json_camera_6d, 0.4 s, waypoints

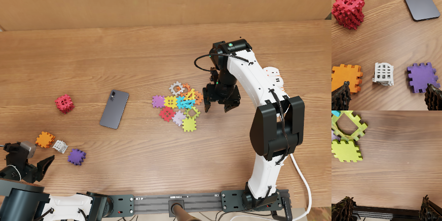R 177 -7 834, -5 64 76, 100 2 5, 59. L -415 144 798, 38 -40 83, 87 45 -19, 70. Camera 908, -1 -33 -94
{"right": {"position": [0.177, -0.007, 0.834], "rotation": [-0.018, -0.766, 0.643, 0.999, 0.017, 0.047], "gripper": 0.059}, "left": {"position": [-0.415, 0.144, 0.798], "rotation": [0.295, -0.800, -0.523, 0.875, 0.446, -0.188], "gripper": 0.070}}

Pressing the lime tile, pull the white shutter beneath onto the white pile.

{"right": {"position": [0.184, -0.006, 0.826], "rotation": [-0.016, -0.782, 0.623, 0.999, 0.007, 0.034], "gripper": 0.060}, "left": {"position": [-0.424, 0.143, 0.793], "rotation": [0.321, -0.794, -0.516, 0.870, 0.462, -0.170], "gripper": 0.070}}
